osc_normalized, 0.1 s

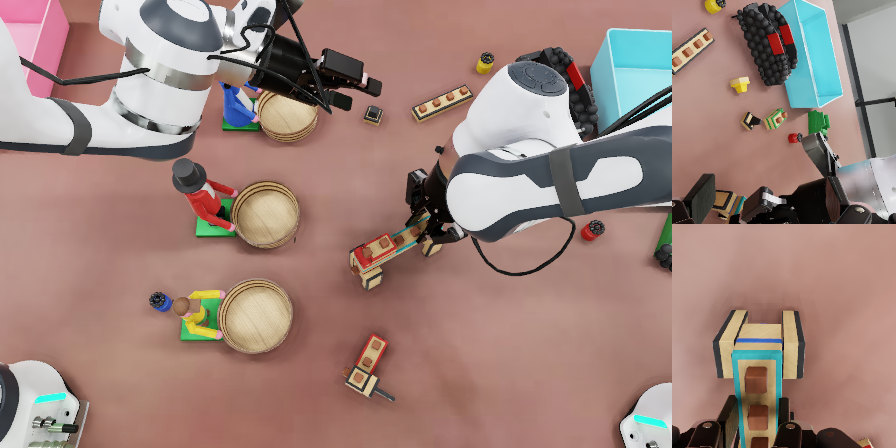R 303 -112 90, -18 26 -95, -85 -52 2, 30. L 442 -12 266, 1 -86 -51, -28 -50 82, 77. Camera -4 -1 896, 36 3 -93, 3 -100 -2

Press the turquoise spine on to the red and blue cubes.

[0.000, 0.000, 0.000, 0.000, 0.000, 0.000, 0.00, 0.000, 0.000, 0.000, 0.000, 0.000, 0.000, -0.76]
